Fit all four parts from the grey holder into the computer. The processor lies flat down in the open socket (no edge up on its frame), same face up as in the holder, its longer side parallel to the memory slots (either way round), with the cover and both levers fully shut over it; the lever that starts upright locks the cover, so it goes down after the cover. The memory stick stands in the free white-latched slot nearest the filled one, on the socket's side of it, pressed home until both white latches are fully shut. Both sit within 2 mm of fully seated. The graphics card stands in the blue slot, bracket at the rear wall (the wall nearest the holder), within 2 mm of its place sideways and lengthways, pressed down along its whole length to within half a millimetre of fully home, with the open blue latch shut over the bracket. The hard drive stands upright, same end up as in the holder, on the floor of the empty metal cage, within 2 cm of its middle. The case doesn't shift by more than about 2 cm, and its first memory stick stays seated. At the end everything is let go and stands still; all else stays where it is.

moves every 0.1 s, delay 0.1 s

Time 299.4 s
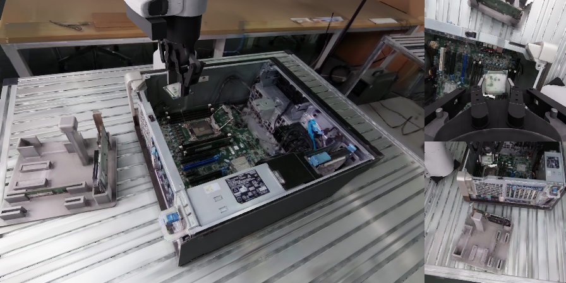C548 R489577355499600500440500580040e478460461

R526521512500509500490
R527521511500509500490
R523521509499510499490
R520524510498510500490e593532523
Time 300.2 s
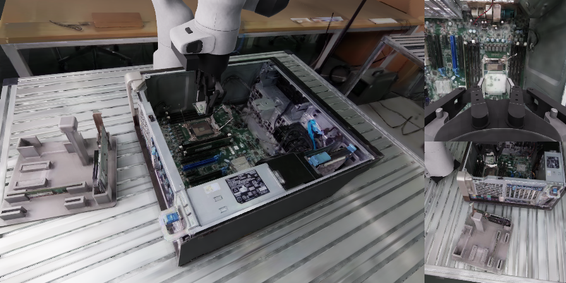C548 R506596364500600500457500590040e507465459

R499520495
R500510498
R500508499
R500508499
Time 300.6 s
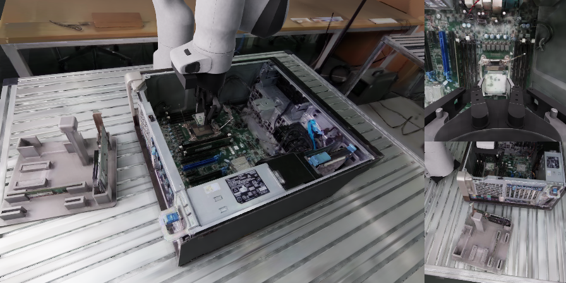C548 R506605363500600500457500590040e506459442

R500511499e502496476
R499509498e502497479
R500506498
R500507500
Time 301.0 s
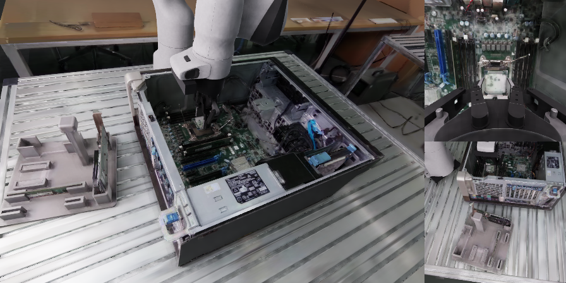C548 R506608363500600500457500590040e506457434

R499507499
R498507498
R499504498
Re503501499
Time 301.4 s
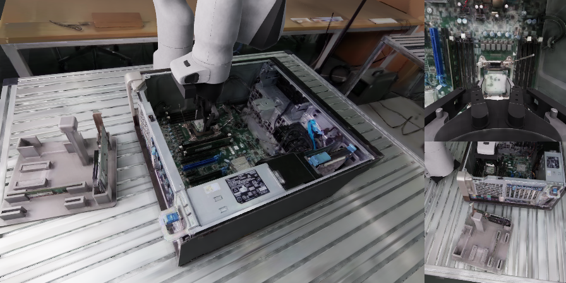C548 R506611363501600500457500590040e504456427

Re506502506
hold
hold
hold
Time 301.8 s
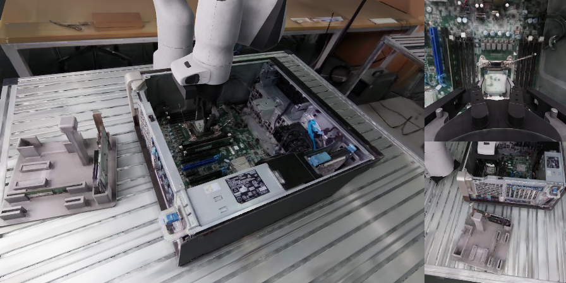C548 R506611363500600500457500590040e505456426

hold
hold
hold
hold
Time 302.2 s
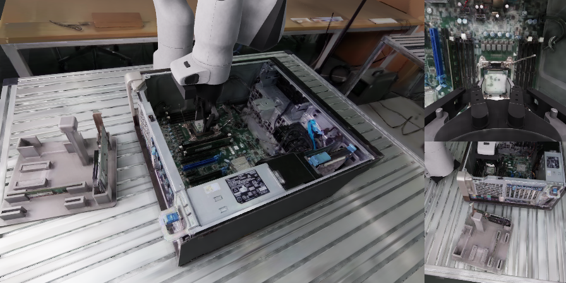C548 R506611363500600500457500590040e505456426

hold
R500502500
R500505500
R500506500
R500506500
R500503500
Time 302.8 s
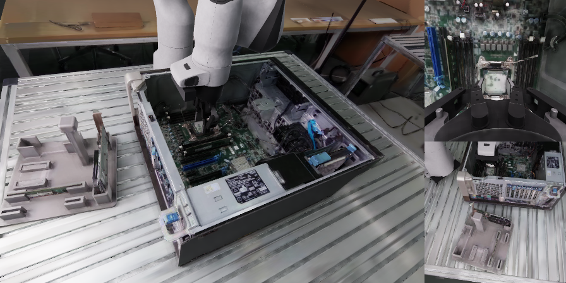C548 R506613363500600500457500590040e503456422

R500503500e503501497
R500501500e505502500
hold
hold
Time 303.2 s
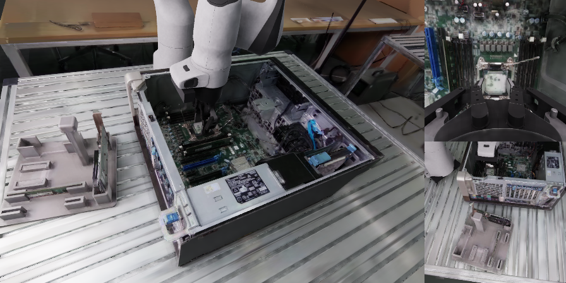C548 R505614363500600500457500590040e503456420

hold
hold
hold
R500501500500500500514
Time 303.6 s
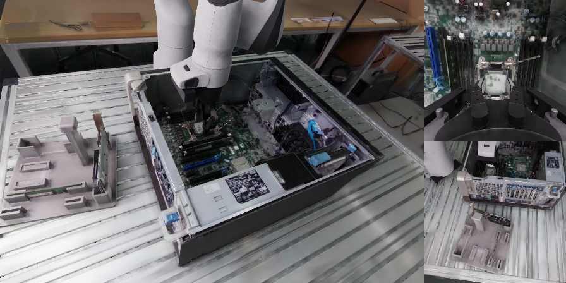C548 R506614363500600500457500590040e503456420

R500501500500500500505
R500500500500500500505
hold
hold
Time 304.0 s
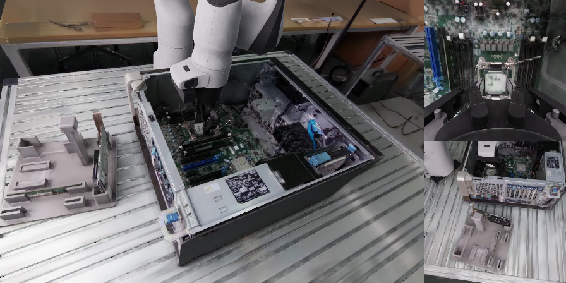C548 R506614363500600500457500590045e503456420

hold
hold
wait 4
R502484501
R504469502
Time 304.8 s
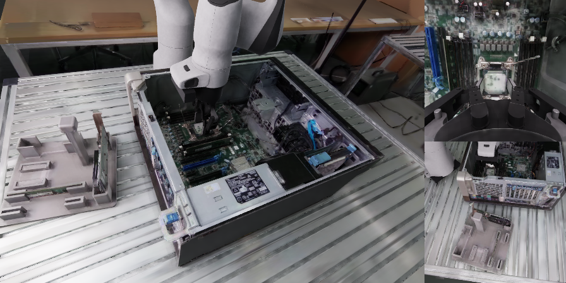C548 R505613363500600500457500590045e504457425

R513456504e527530622
R520456509499501500500e510537612
R507479508
R497496501
